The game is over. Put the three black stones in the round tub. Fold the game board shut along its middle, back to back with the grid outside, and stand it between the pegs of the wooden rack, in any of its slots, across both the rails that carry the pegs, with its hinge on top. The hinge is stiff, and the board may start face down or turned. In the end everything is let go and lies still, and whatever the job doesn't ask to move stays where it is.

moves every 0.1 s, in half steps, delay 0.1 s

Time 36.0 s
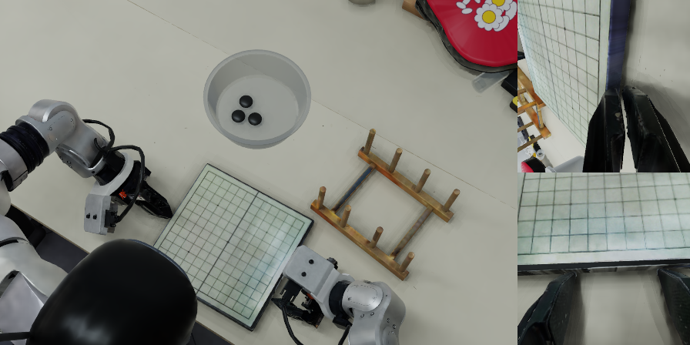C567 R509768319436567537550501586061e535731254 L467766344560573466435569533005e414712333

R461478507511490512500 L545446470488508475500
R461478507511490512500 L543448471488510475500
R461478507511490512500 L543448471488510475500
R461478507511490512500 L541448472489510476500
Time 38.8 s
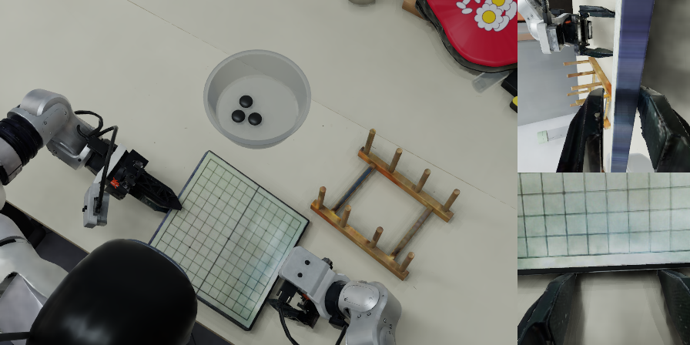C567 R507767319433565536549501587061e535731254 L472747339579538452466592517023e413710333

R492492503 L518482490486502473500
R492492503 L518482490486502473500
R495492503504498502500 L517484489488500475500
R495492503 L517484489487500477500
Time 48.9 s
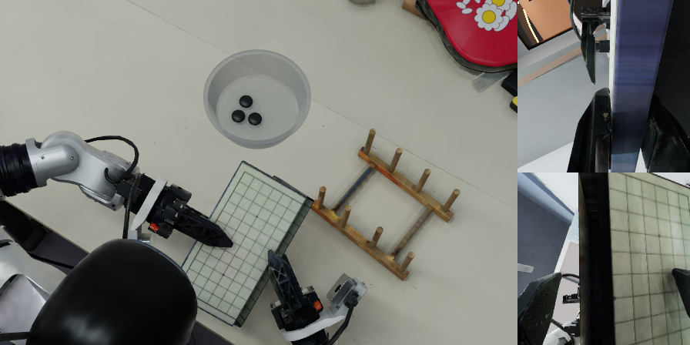C567 R503730321460460582498590543082e510743239 L492725320586527457495589545015e408704329

R472488505504494499500
R472490505504494499494
R471492507503494501494
R475492505504492499480
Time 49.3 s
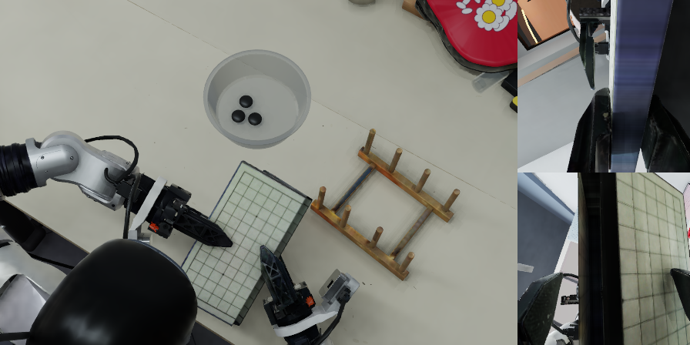C567 R501729322460459582498590544079e509743240 L492725320586527457495589546015e408704329

R479492502504492499483
R482488498506492501491
R483488497506494501500
R483488497506494501500
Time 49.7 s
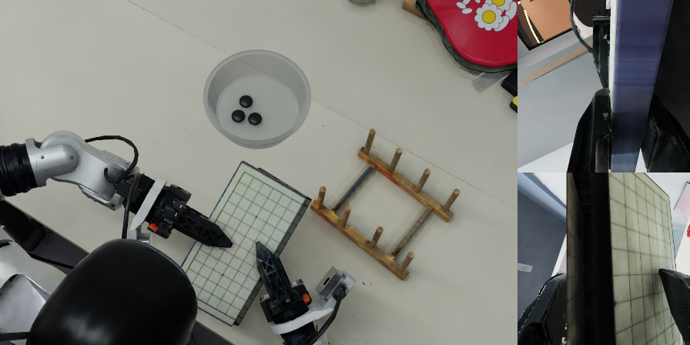C567 R500730323460460582499590543063e508744240 L492725319586526457496589545015e408704329

R483488497506494501500
R486486497506494501482
R491486497504496502482
R493490497503498501460
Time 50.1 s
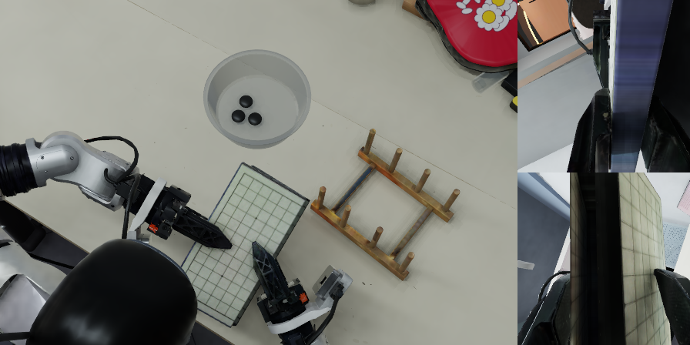C567 R498728323458459581498589545053e508744241 L492725319586527456495589545015e408704329

R496494498500498500460
R500500500497500499462
R500502500497500499464e492502503
R500502500498500501464e491502504
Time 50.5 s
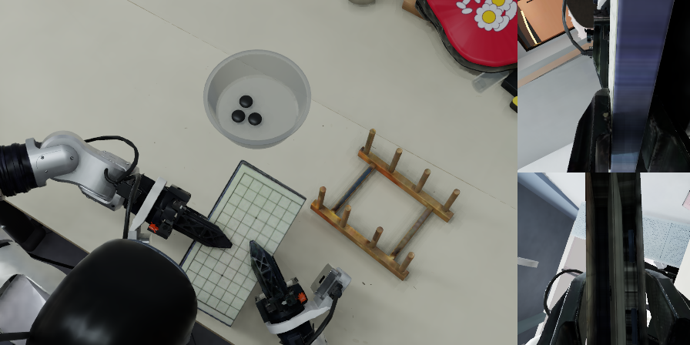C567 R498727322458457580497589546037e508744241 L492725320586528457494589546015e408704329

R498504501500500500464
R498504501
R500504500
hold
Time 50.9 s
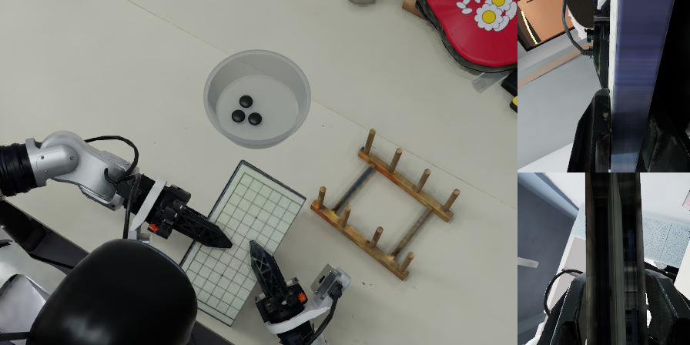C567 R498727322458457580497589546037e507744241 L492725320586528457494589546015e408704329

hold
L502494499499500498514
L502490496499500498509
L483486507499500498506
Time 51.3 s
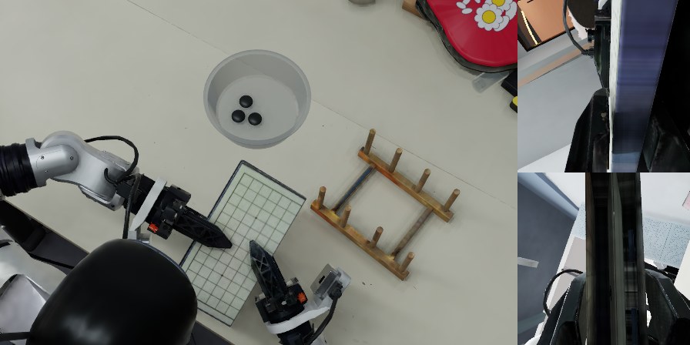C567 R498727322458457580497589546037e507744241 L492725319586527457495589545021e408703329

L462484519
L449480528
R516498502500506500490 L450476536
R531510525493510486465 L440476533
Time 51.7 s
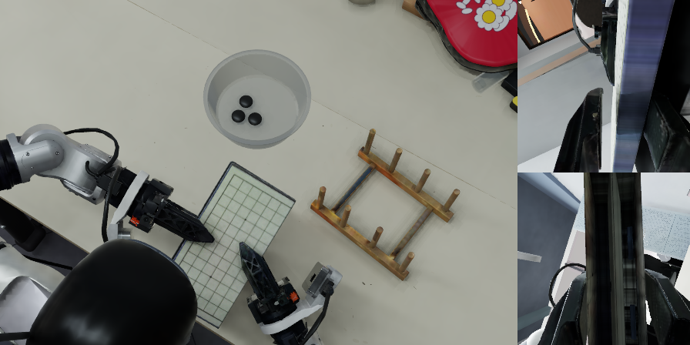C567 R495727321454457578494589546036e507744242 L485723322586526456495590544025e405696326

R543522548488510472466 L431474530
R542524544488512475468 L452480518
R542522541489512476469 L450486519
R528498534496506476469 L438490523
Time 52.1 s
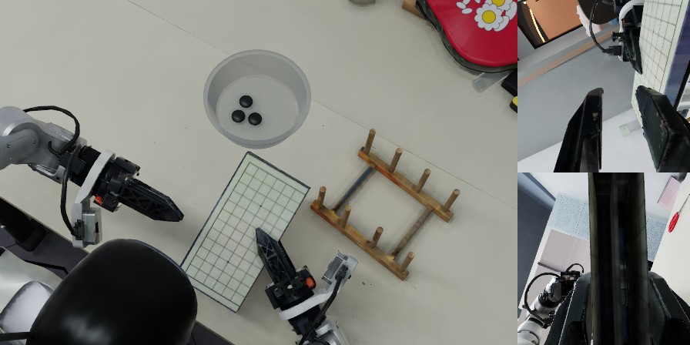C567 R500732328453470583509592538032e513744246 L476716326587523456499590544024e406682320

R531498539495508475469 L433494526504496509500
R539496546493510471490 L456502518501496509500
R545490559492512467490 L479512512501496509500e489510495
R552484569488514465490 L490514510501496509500e486518500
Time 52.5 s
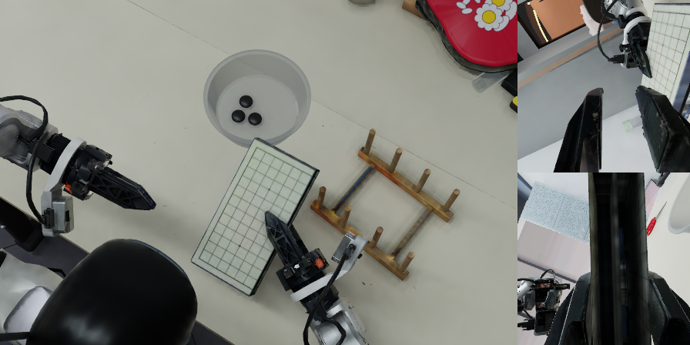C567 R505733335451484586526591532032e518743251 L468713328587522456500589545024e407676317

R551480572485516464490 L488520508501496512500
R537480547490512478490 L487526509498494516500
R534472547490512482490 L491520508501496512500
R538468556487512480490 L494512506500498507500
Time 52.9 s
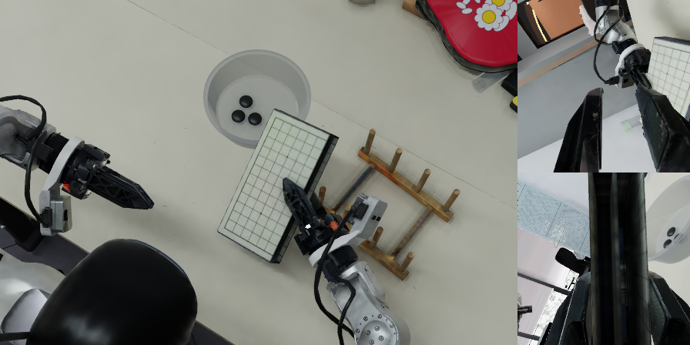C567 R511733345455503589546586520032e525739261 L467714328587524456498589545024e406678317

R536464550490510482490 L497506502
R539464551486512483490
R543464556480512482490 Le492512498
R534460547488510486490 Le490512500
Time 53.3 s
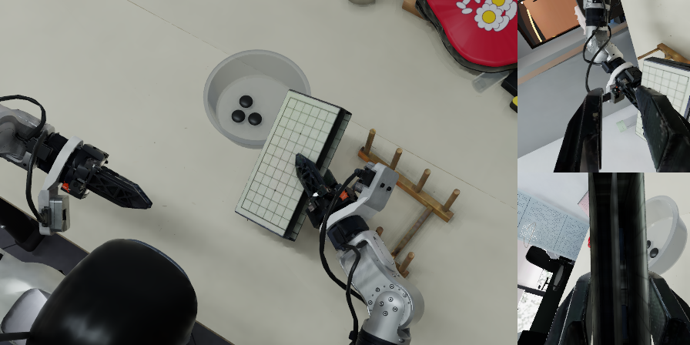C567 R517730354461520590559581508032e529734270 L467715329586526457496589545024e406679317

R535460541484512487490e507456560
R540456545478514481490e505440572 L497506499
R550438548474516479490
R556440540471520479490
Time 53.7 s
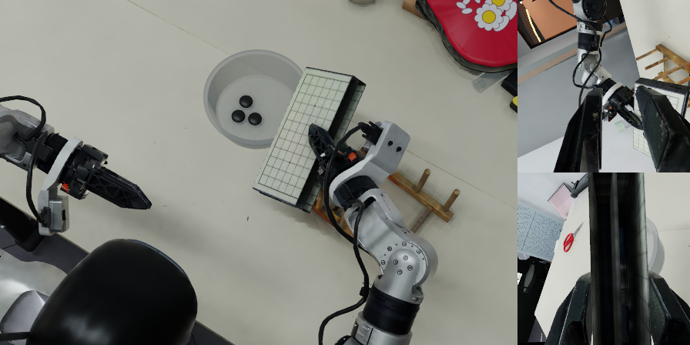C567 R522726362471537588569572492032e531725281 L467715329586526457495590544024e405680317

R549450522470518481490
R548452514472520480490
R547458502471520479490e488426539
R545462496471520479490e485432535
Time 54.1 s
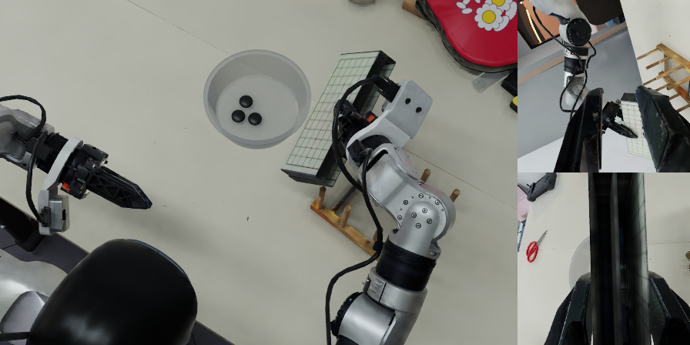C567 R531720365487558580576558471032e533710290 L467715329586526457495589545024e405680317

R548474485473520477490
R555482477472522473490
R550490474474520472490 Le493510500
R550490474475520471490 Le493510500
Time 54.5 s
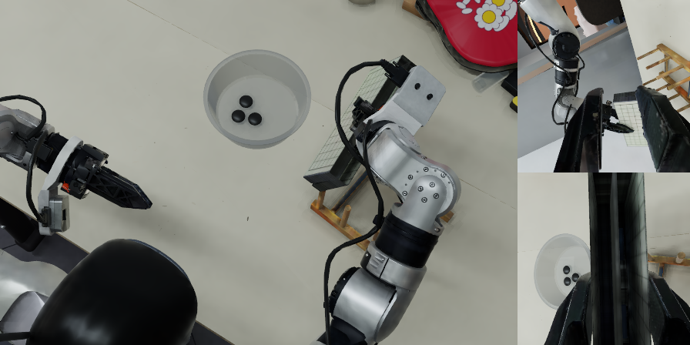C567 R538720362504574567579539453032e531702294 L467715329586526456496589545024e405680317

R547494473476518472490 L500504500
R542490476479516473490 L497508499
R535488481484512477490
R524482489493508483490
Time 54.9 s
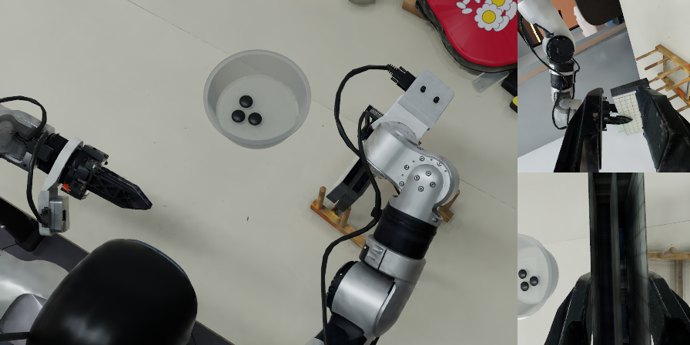C567 R545723357520583553579518441032e530699295 L467715329586526456495590544024e404681317

R517480493495506486490
R518478495497506485490
R517480493495506486490
R517478493495506486490
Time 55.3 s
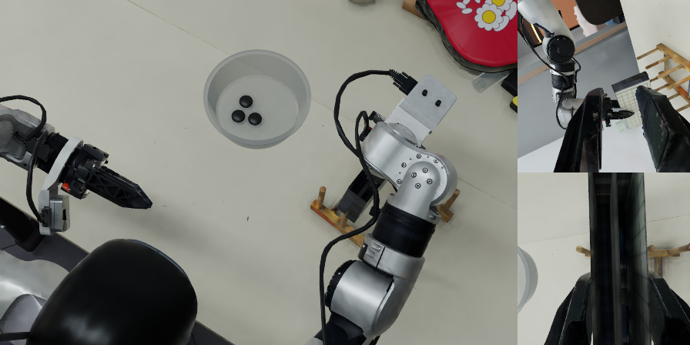C567 R548725355527584546578509438032e530698295 L467715329586526457495589545024e404681317

R515480494495504486490
R517478496497504485490
R515476497498504487490
R512474499500504490490
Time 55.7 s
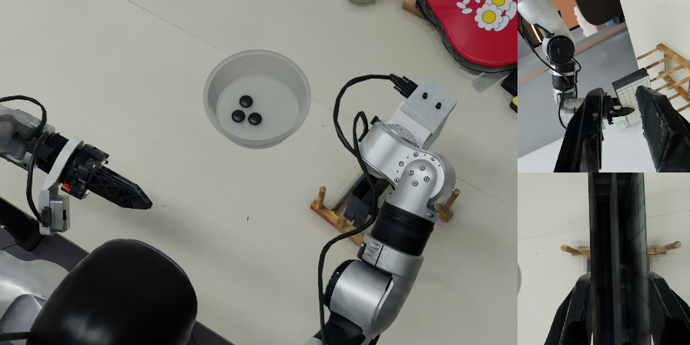C567 R550727353532585541577502436032e530698295 L467715329586526457495589545024e404681317

R507472503503502493490
R506470506506502494490
R504470507506502494490
R506470506506502494490
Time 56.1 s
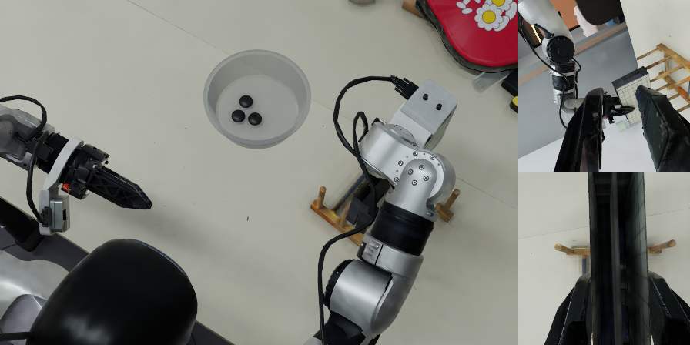C567 R550727352533586540576500436032e530698295 L467715329586526456495589545024e404681317

R506468506506502494490
R505476504504502495490
R506488501
R504494499
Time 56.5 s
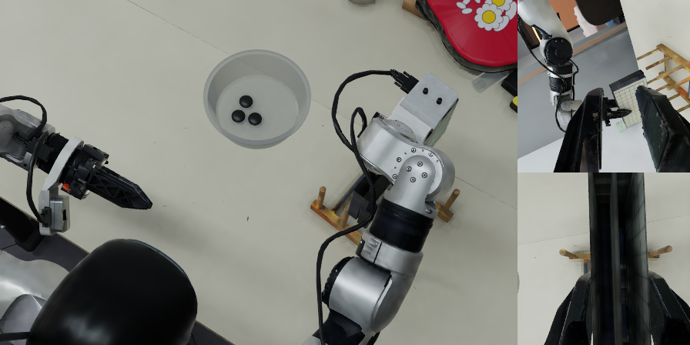C567 R551724353535584541576500435032e529696296 L467715329586526456495589545024e404681317

R503496501
hold
hold
hold
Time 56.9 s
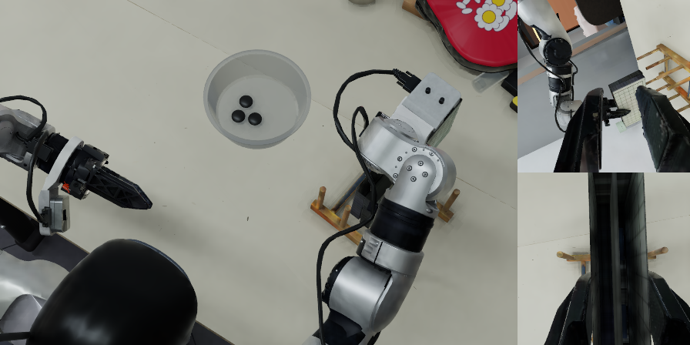C567 R551723353536584541576499435032e529696296 L467715329586526456495589545024e404681317

hold
R500506500
R500512500
R501516497502500499490
R501516497
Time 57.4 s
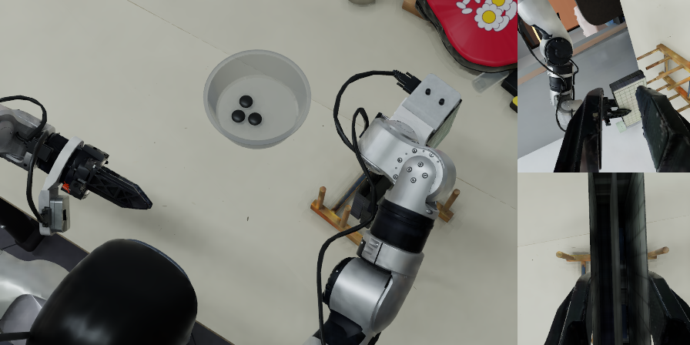C567 R552724353536584541576499435032e530697295 L467715329586526456495589545024e404681317

R496514501
R491514501
R493518500
R492518498
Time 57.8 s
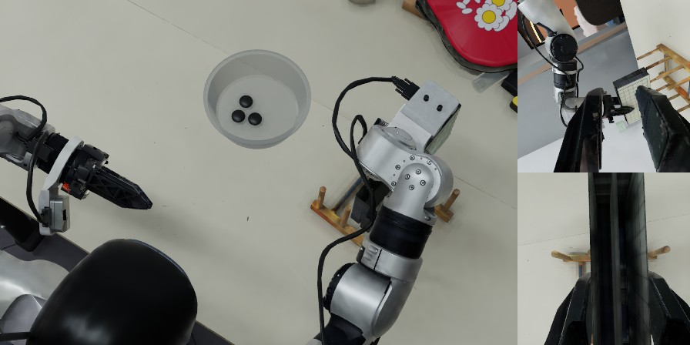C567 R552727352537583541576499435032e530701295 L467715329586526456495589545024e404681317

R492516498
R492516498
R493516500
R493516500
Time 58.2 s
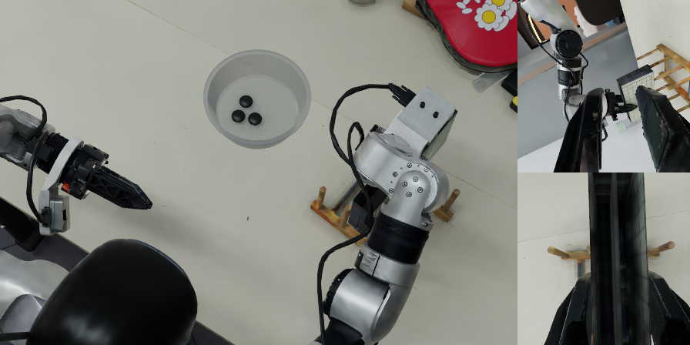C567 R551730352537583541576499435032e530704294 L467715329586526456495589545024e404681317

R492518498
R493520497
R493518497
R493514500
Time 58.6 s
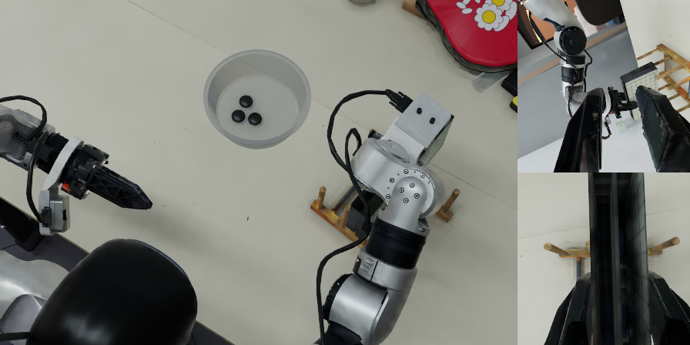C567 R551733351537583541576499435032e530707294 L467715329586526456495589545024e404681317

R493516500
R493518497
R495520496
R493518497
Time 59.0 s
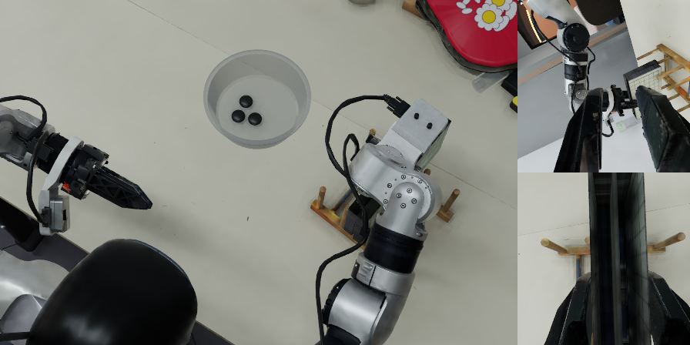C567 R550735351536583541576499435032e530709293 L467715329586526456495589545024e404681317

R493518497
R493520497
R493520497
R494518499
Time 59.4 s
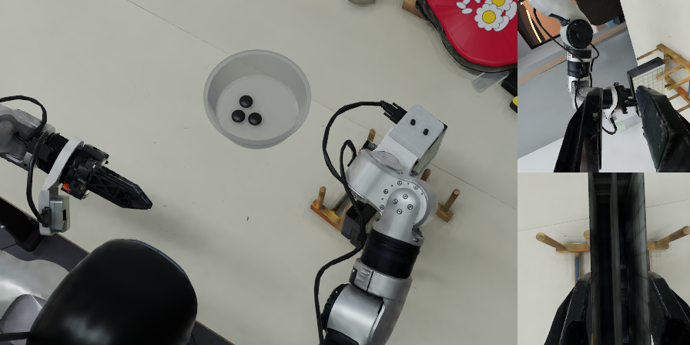C567 R550738350537583541576499435032e530712292 L467715329586526456495589545024e404681317

R494518499
R493520497
R493522497
R493518497
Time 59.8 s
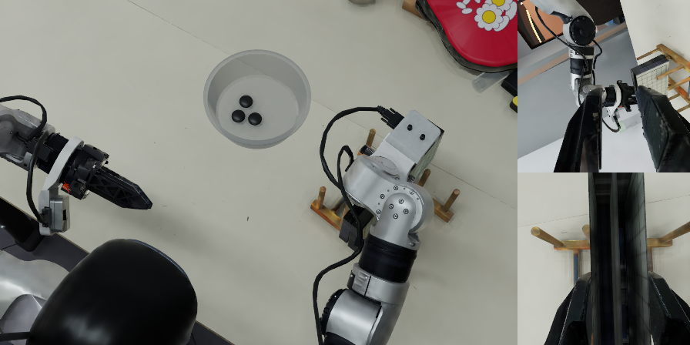C567 R549741350536583541576500435032e529714291 L467715329586526456495589545024e404681317

R493516497
R493518497
R493520497
R493520497
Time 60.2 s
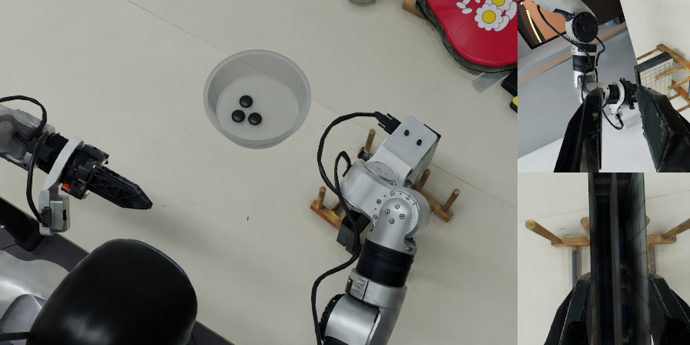C567 R549743349536583542576500435032e529716290 L467715329586526456495589545024e404681317

R493520497
R493520497
R493520497
R493520497
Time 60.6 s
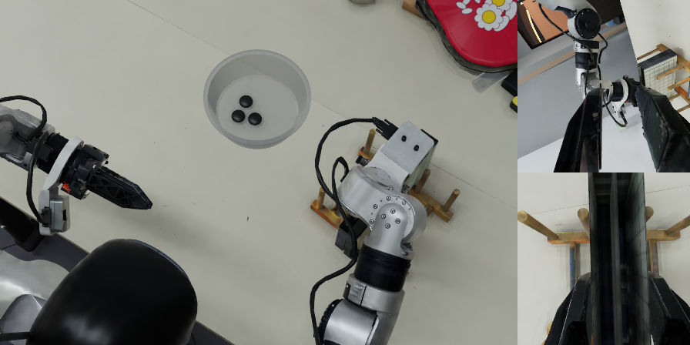C567 R548746348536583542576500435032e529718289 L467715329586526456495589545024e404681317

R492520498
R493520497
R492524496
R489528495
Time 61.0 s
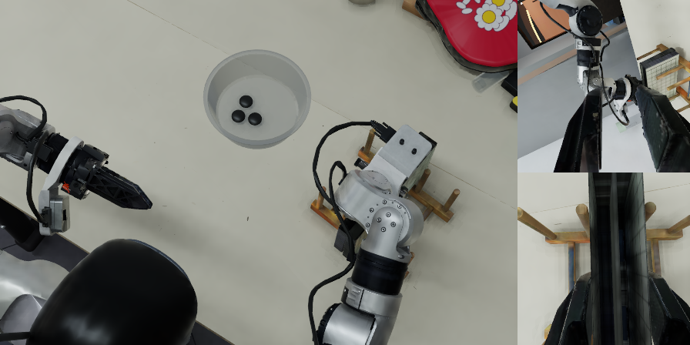C567 R548748348537582542575500434032e529720289 L467715329586526456495589545024e404681317

R491524494
R500500500500500500490
R500500500
hold
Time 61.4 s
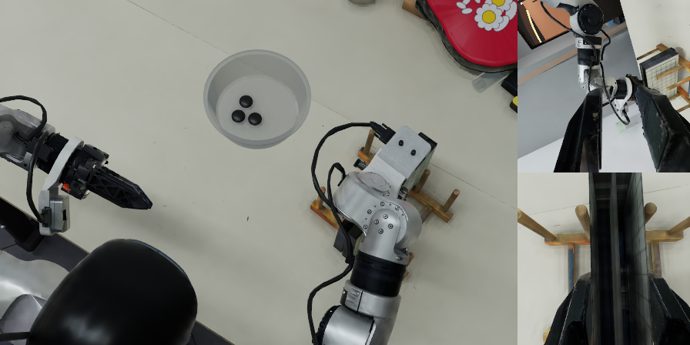C567 R548748349538582543575499434032e529720288 L467715329586526456495589545024e404681317

hold
hold
R499502498500500500521
R499502498500500500521
R499502498500500500517
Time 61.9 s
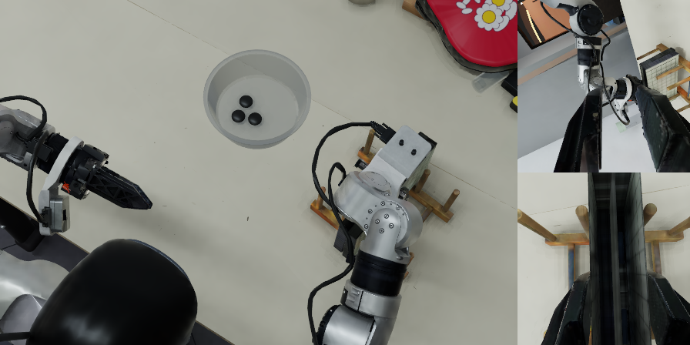C567 R548748349538582543576500434041e529720288 L467715329586526456495589545024e404681317

R499506498
R499508498
R499506498
R498506497
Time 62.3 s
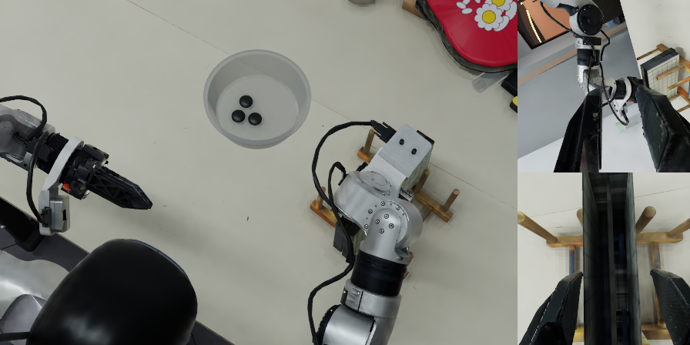C567 R548747349538581544576500434051e529720288 L467715329586526456495589545024e404681317

R497482495502500496500
R496456493509500492500
R492438496514498488500
R489434495515498487500
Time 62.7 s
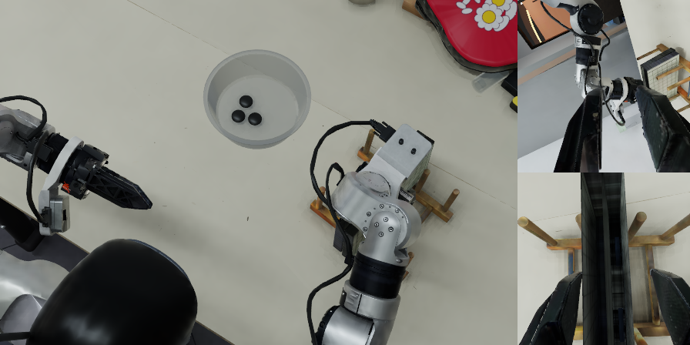C567 R549743348542579545575499434051e529720288 L467715329586526456495589545024e404681317

R489432495514498488500
R487436495513498491500
R476466500508496497500
R478492503
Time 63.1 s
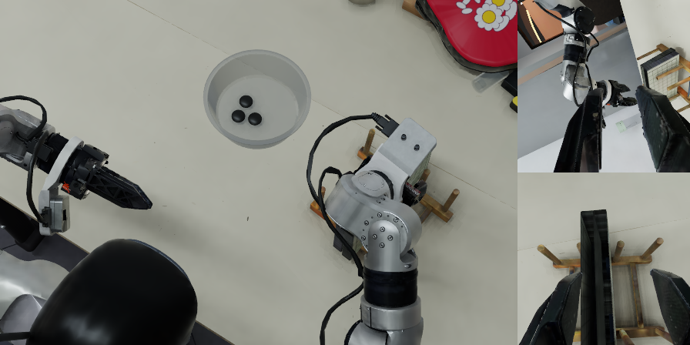C567 R549731347549570552575498433051e536715284 L467715329586526456495589545024e404681317

R494498502
hold
R502496499
R502494499
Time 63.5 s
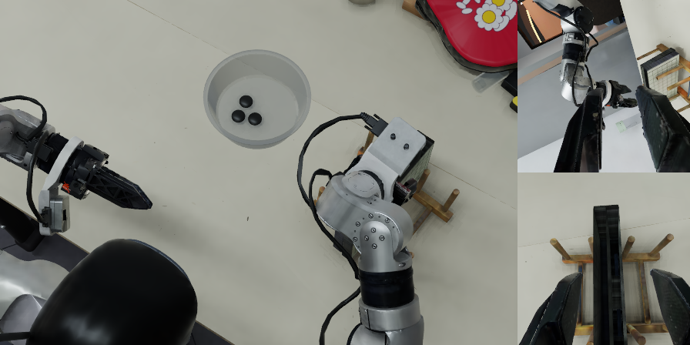C567 R547731347547570553576498435051e537715283 L467715329586526456495589545024e404681317

R502496499
R502496499
hold
hold
hold
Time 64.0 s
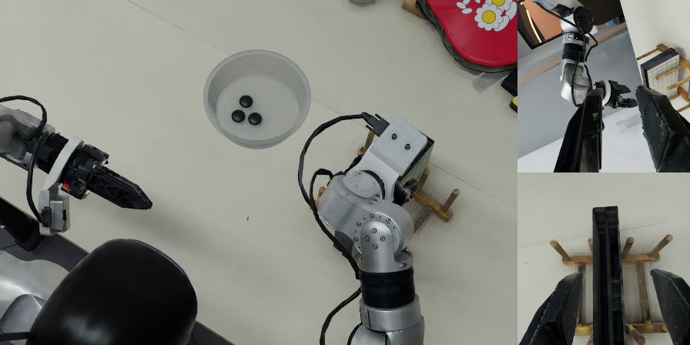C567 R547731347548570553575499434051e537715283 L467715329586526456495589545024e404681317

hold
hold
hold
hold
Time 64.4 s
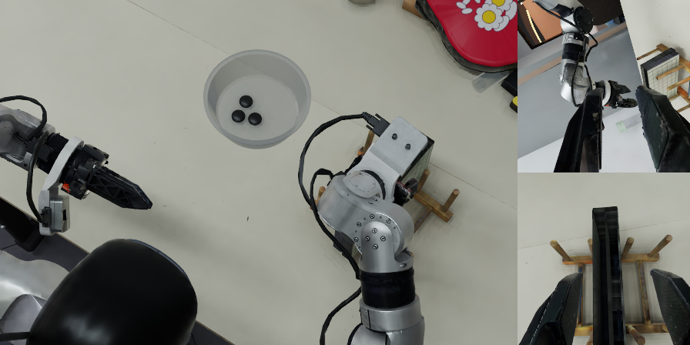C567 R547730347548570553575499434051e537715283 L467715329586526456495589545024e404681317

hold
hold
hold
hold
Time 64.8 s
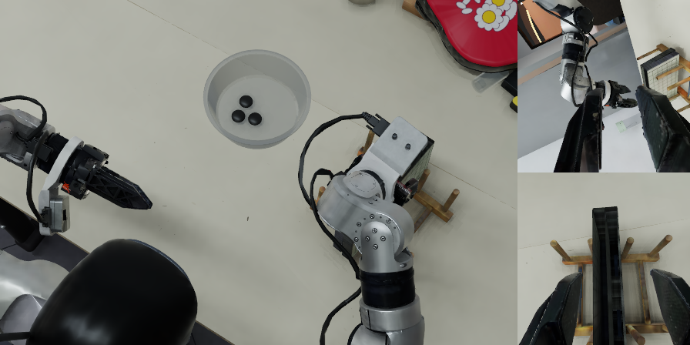C567 R547730347548570553575499434051e537715283 L467715329586526456495589545024e404681317

hold
hold
hold
hold
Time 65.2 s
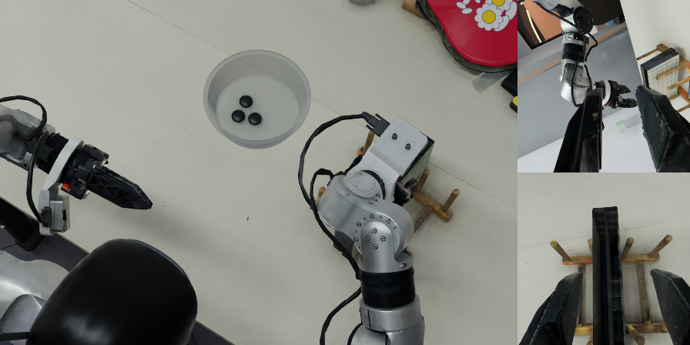C567 R547730347548570553575499434051e537715283 L467715329586526456495589545024e404681317

done
